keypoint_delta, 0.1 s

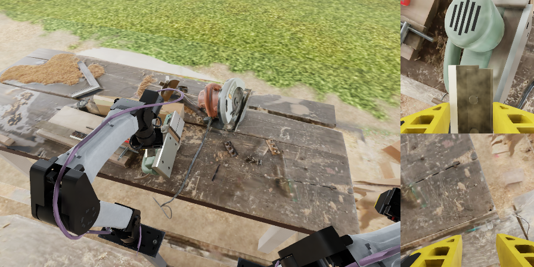R 466 511 180, 26 87 41, 84 1 -55, 29. L -177 607 438, -8 96 27, 99 5 14, 35. Camera 777, 0 78 63, 100 0 0

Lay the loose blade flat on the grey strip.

R500500500496500502504500498 L470486518463491515532497519
